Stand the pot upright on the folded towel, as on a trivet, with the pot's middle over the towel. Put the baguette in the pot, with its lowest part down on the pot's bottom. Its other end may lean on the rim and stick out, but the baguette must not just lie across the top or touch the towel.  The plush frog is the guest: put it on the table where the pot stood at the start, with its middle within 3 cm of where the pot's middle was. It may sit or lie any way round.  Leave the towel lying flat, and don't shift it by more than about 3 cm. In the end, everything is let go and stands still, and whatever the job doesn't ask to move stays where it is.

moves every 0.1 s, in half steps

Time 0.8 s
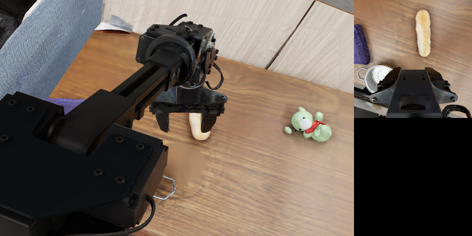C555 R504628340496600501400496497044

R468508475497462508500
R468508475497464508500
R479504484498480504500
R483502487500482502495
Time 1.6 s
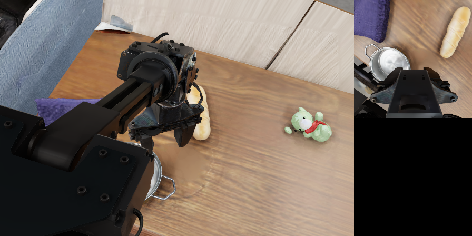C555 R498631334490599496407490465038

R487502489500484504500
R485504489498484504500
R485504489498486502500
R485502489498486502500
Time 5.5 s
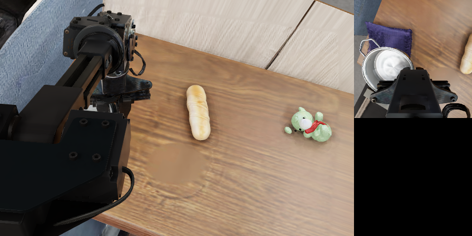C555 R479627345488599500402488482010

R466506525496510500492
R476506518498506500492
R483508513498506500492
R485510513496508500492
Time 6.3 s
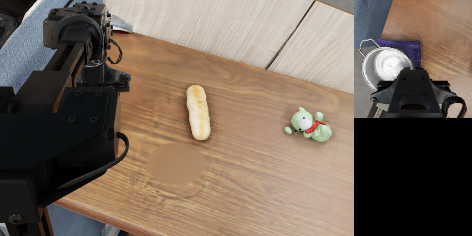C555 R472629350487599500401487491010

R489506511498506500492
R493506507
R498504504
R500504502
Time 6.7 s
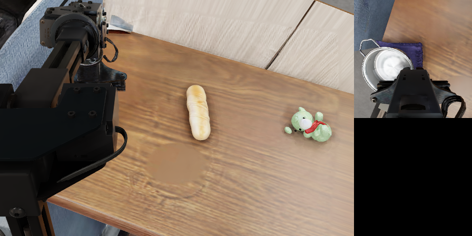C555 R471629351487599500401487493010

R500504502
R500504502
hold
hold
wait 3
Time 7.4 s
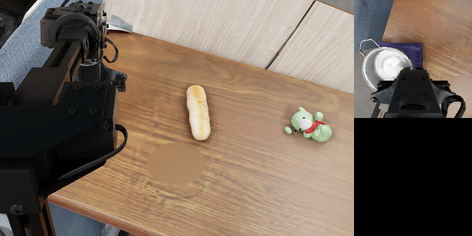C555 R471630351487599500401487493010

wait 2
R498512502
R498522504
R498530504
R496534502
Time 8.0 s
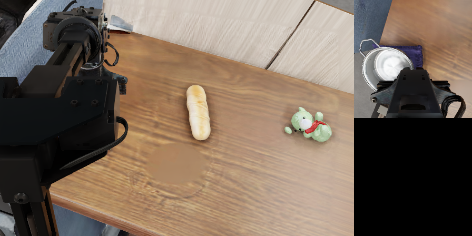C555 R470633352488599500401488493010

R498528498
R498518496
R500510496500498500520
R498506498500498500520
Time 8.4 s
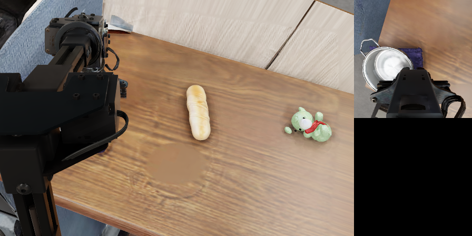C555 R470636353488599501401488494020

R500504498498500500514
R498504496
R498504496
R498504496
R500504496
R500480496
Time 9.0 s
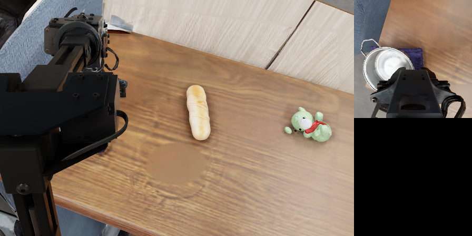C555 R470636353488599500401488493027

R500456496
R528438500500498496500
R555428509504498494500
R575448510505500492508
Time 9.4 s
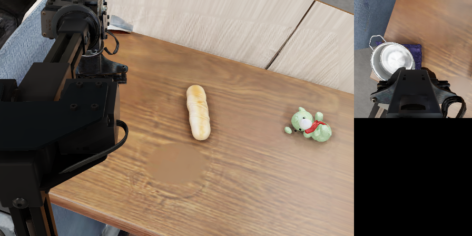C555 R473627353489599498401489490029

R586474507505502492508
R584490503500504494500
R584496503500502494507
R584502505500502494506
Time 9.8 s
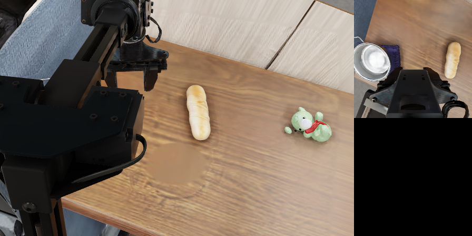C555 R488623355492600502401493490039

R582502505499502494500
R576516500497502494507
R568526500496502496507
R558526499498502496500
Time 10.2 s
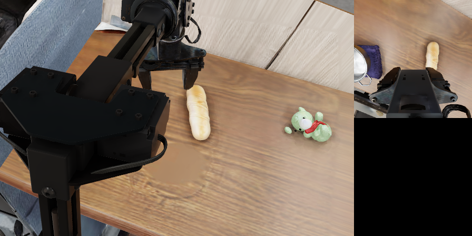C555 R500625356495600501401495490047

R548520500
R536514499
R526518498498500496500
R520522498
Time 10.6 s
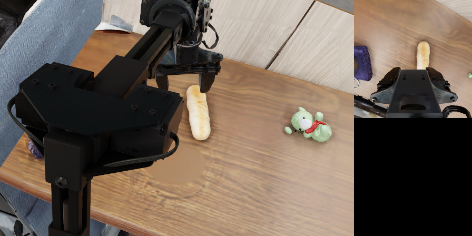C555 R505628357497600501400497491047

R518520498
R516518497
R516518495
R516518497
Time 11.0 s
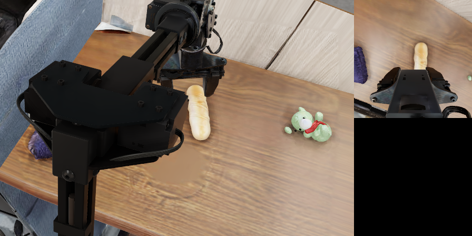C555 R507630357497600501400497490047

R516518497498500496500
R512514495
R508508495
R506506497
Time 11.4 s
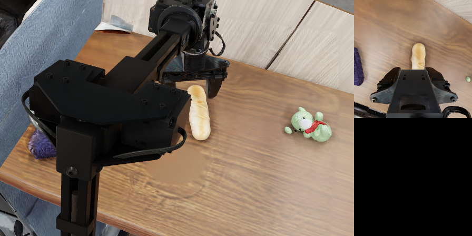C555 R508632357498600501400499490047

R508506497
R506506495
R506506495
R508504497
R508504497
R506504495
R506504495
R508504497
R508504497
R506504495
R506506495
R508504497
R506504497
R506504495
R506506495
R508504497
R508504497
R506504495
R506506495
R508504497
R508504497
R506504497
R506506495
R510520495
R514534495
R517548493
R517554491
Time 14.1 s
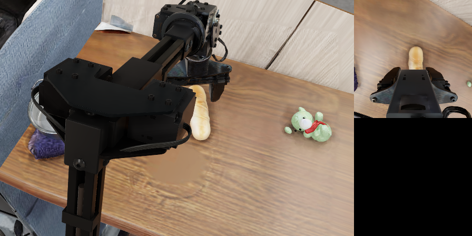C555 R510637359499600503400500491047

R511548489
R509540491
R507528493
R505522492
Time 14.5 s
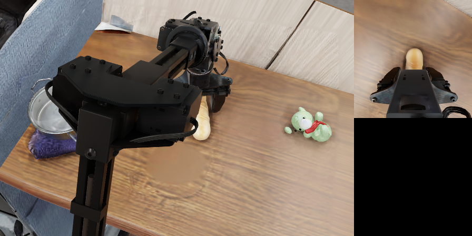C555 R510643358499600502400499491047

R505514492498500500460
R505510492498500500460
R505506492498500500468
R505506492498500500471
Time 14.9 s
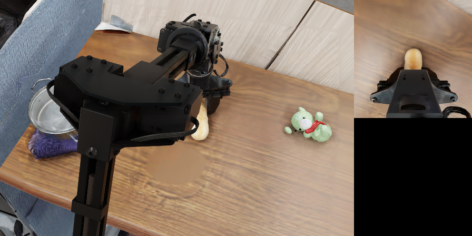C555 R510643358499600502400499491031

R505506492498500500471
R505506492498500500471
R505478492
R507450493502500500490
R496416496510498501490
R486388499518496501490
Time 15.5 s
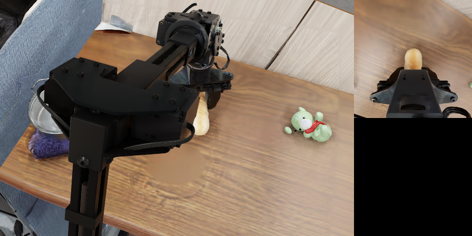C555 R510635357498600504400499490031

R452394500524496502490
R422412499524496500490
R416448497518496500490
R407474502516492501490
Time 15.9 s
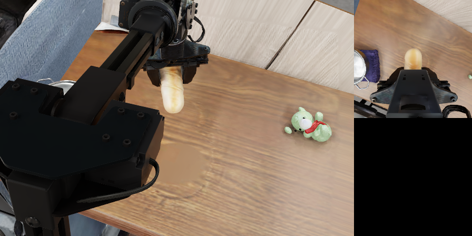C555 R498621357498599516401499490031

R416488501514494501490
R446492499510496501490
R446492499510494501490
R434494498512496501490
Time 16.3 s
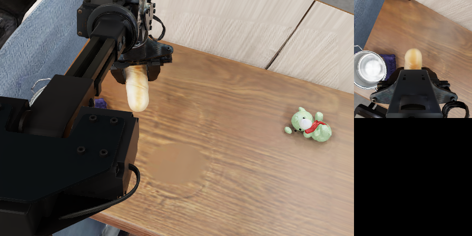C555 R486621358496597523401498490031

R422496495514496501490
R442494495510494499490
R444496497510492499490
R442500499512496501490
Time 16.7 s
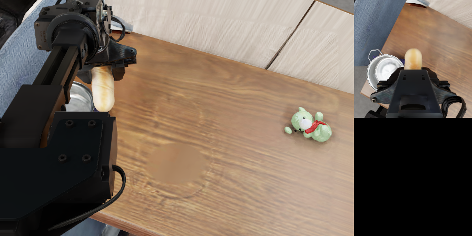C555 R474621358495595530401498489031

R440502495510494501490
R446500496508492499490
R466498497506496499490
R476502498506496499490
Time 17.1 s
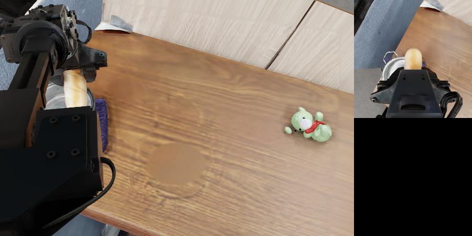C555 R465622358494594535401498487031

R480506498506498499490
R480508496
R484508497502496500490
R484508497
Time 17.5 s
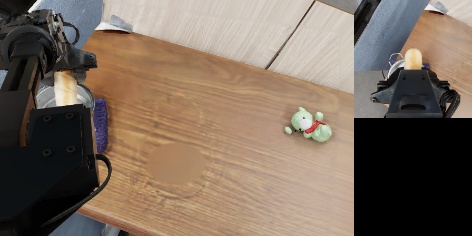C555 R462622358493592538401499486031

R488510497502498498490
R486510497
R488508497502498498490
R492506497
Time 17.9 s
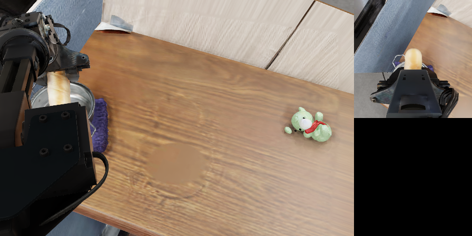C555 R459622358493591540401499486031

R498506496
R502506496
R502506496
R502506496
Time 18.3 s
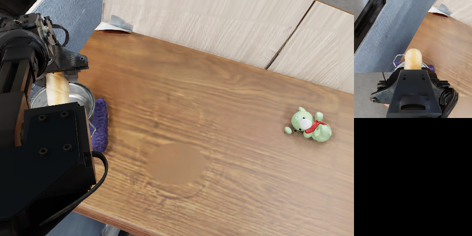C555 R459623358493591540401499486031

R502506498
R502504498
R502504498
R502506498
R502504498
R502504498
R502504498
R502504498
R502504498
R500504498
R500504498
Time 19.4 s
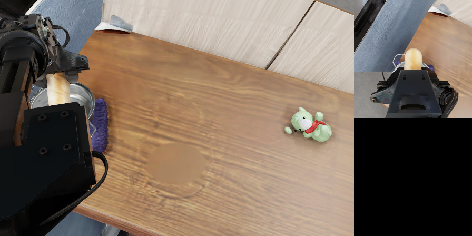C555 R459623358493591540401499486031

hold
hold
R498512502
R496524506
R496538506
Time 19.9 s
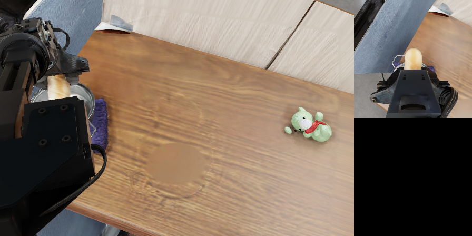C555 R459626359493591541401499486031

R496542506
R498536502
R500530498
R500520498
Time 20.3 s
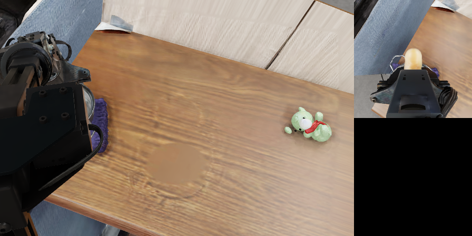C555 R458632360493591540401499485031

R500514498
R500508500500500500514
R500504500500500500514
R502504498500500500511
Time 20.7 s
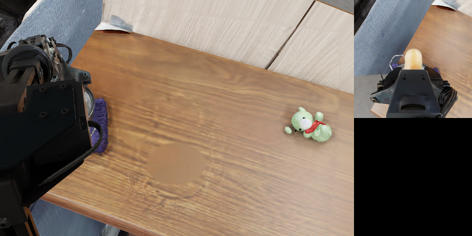C555 R458633360493591541401499486042

hold
hold
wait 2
R503476490498498500500
R504452478498496500500
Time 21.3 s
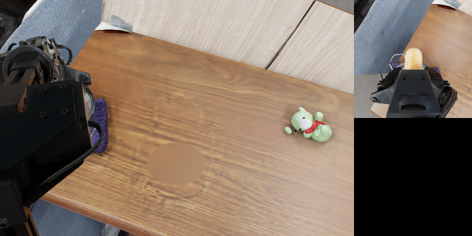C555 R458633358494592539401500485043

R531438470494488498500
R555420470494482496500
R572442484496486498500
R583468495498490498500
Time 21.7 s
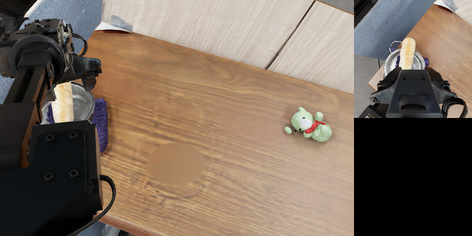C555 R466623353491594533405502468043

R585484497496494498500
R585488497494494498500
R587490497494492498500
R582488499496492498500
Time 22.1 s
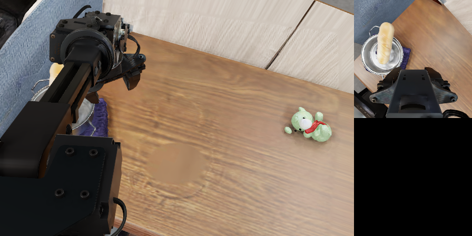C555 R481622352491596528409504458043

R582494499494492498500
R585496497494492498500
R583498497494492498500
R581500497492492497500
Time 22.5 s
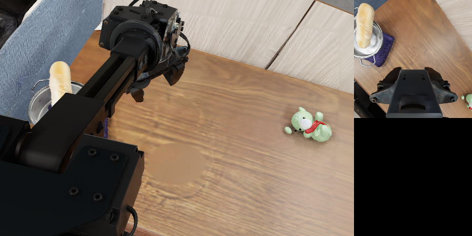C555 R496620352492597524414506449043

R583500497492492497500
R581500497492490499500
R581502495492492499505
R583502495492490497505
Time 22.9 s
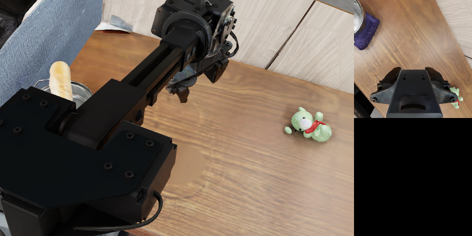C555 R511620351493598518420506440046

R581502495492490497500
R581502495492490497500
R583504493492490497500
R583504493492490497500
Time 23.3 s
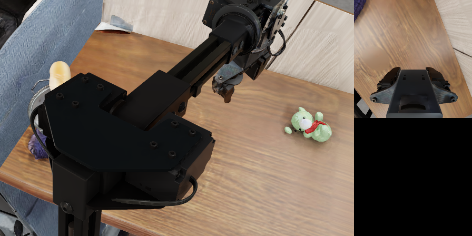C555 R525620352494599513427505432047

R581506491492488497500
R581508491492488497500
R579510491490488497500
R575522492490490495500
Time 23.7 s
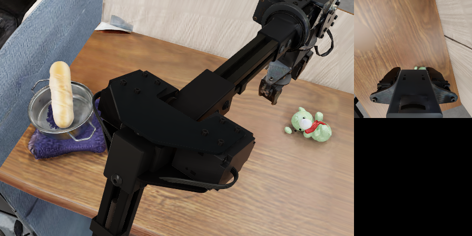C555 R540620351497600508435504425047

R565532491492490497500
R551530492494490500500
R541526491494494500500
R529516492
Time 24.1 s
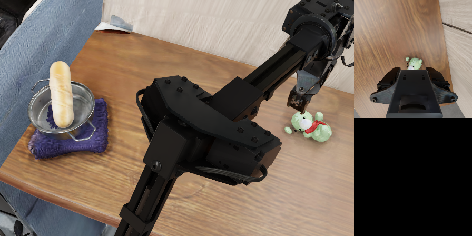C555 R549626351499600505439503421047

R516518495496496500500
R512520495496494500500
R510518497
R510516497498496500500
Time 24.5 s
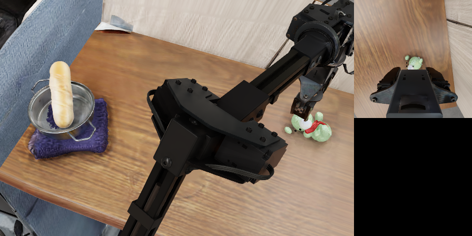C555 R551629350498600502442500419047

R510514495
R510512497498498500500
R512512499498496498500
R510510499
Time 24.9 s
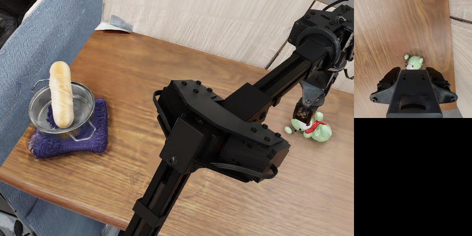C555 R552632350498600500444499417047

R506506497
R506500499
R504498498
R504498498
R506498497
R506498497
R504500496
R504498498
R504500498
R504498498
R504498498
R506498497
R504498498
R504498498
R504498498
R506498497
R506498497
R504500496
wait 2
R504514496
